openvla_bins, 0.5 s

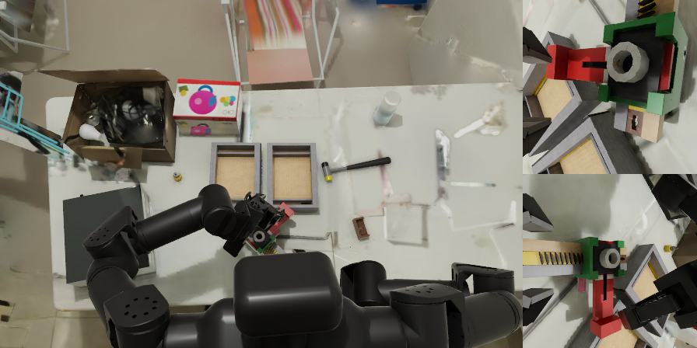R 75 254 1190, -49 -24 83, 71 -67 22, 63. L 30 93 1225, 33 -11 94, -79 -58 21, 60. Camera 1308, -1 -33 -94

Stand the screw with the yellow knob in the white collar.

128 127 128 128 128 128 153 89 94 137 129 117 81 100
